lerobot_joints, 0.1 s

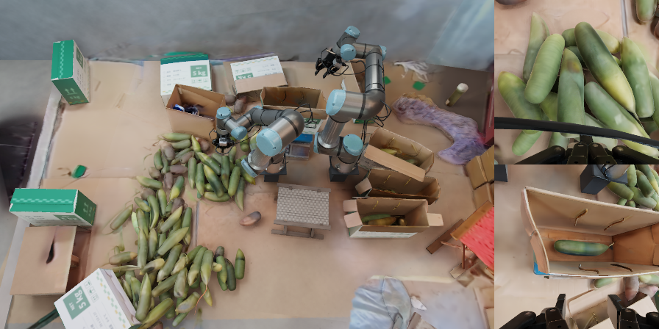R joints 79 -95 103 -86 -69 -11, 434 -64 470, -11 40 -91, 7 92 39, 50. L joints 131 -106 149 -129 -80 41, 66 508 228, -18 7 -98, 0 100 7, 0. Camera -949 364 2039, 45 0 -89, 0 -100 0
{"right_j1.pos": 78.7, "right_j2.pos": -95.3, "right_j3.pos": 102.9, "right_j4.pos": -86.0, "right_j5.pos": -68.6, "right_j6.pos": -10.8, "right_grip.pos": 57, "left_j1.pos": 131.3, "left_j2.pos": -105.8, "left_j3.pos": 149.4, "left_j4.pos": -128.6, "left_j5.pos": -80.1, "left_j6.pos": 40.6, "left_grip.pos": 0}

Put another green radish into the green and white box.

{"right_j1.pos": 78.7, "right_j2.pos": -95.3, "right_j3.pos": 102.9, "right_j4.pos": -86.0, "right_j5.pos": -68.6, "right_j6.pos": -10.8, "right_grip.pos": 57, "left_j1.pos": 131.3, "left_j2.pos": -105.8, "left_j3.pos": 149.5, "left_j4.pos": -128.8, "left_j5.pos": -80.2, "left_j6.pos": 40.5, "left_grip.pos": 46}
